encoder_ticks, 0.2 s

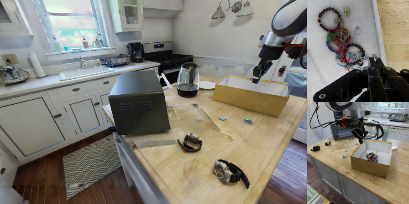R joints -12 -1 -22 -136 -2 145 -24, 449 -301 162, 15 -10 -98, 13 99 -8, 7. Camera 302 467 382, 71 -53 -47, -63 -78 -6
1915,2037,1796,502,2022,3696,1770,7

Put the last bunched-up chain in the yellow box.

1894,2118,1785,586,2078,3674,1704,0
